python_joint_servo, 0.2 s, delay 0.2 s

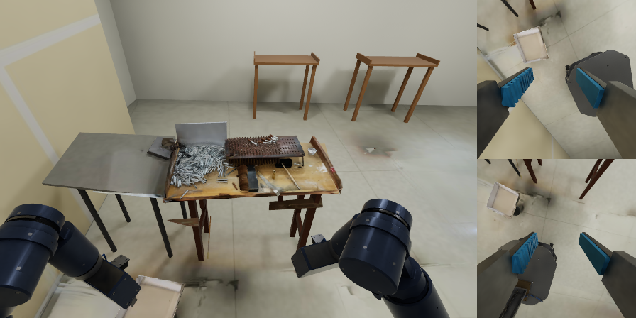R joints 134 -109 48 102 12 -131 -141, 452 -189 110, 28 8 -96, 26 -97 0, 56. L joints -119 -84 147 -135 -34 135 -55, 396 271 101, 12 -6 -99, -44 -90 0, 56. Torso joints 529. Base. Head 0 36. Camera 149 1 664, 81 0 -58, 0 -100 0
right.servo_j([2.345, -1.902, 0.840, 1.781, 0.204, -2.288, -2.462])
right.gripper.move(0.056)
left.servo_j([-2.077, -1.474, 2.568, -2.351, -0.590, 2.350, -0.962])
left.gripper.move(0.056)
torso.move(0.529)
base.move(0.000, 0.000, 0.000)
head.move(0.000, 0.620)

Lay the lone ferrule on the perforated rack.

right.gripper.move(0.055)
left.gripper.move(0.055)
base.move(0.020, -0.002, 0.000)
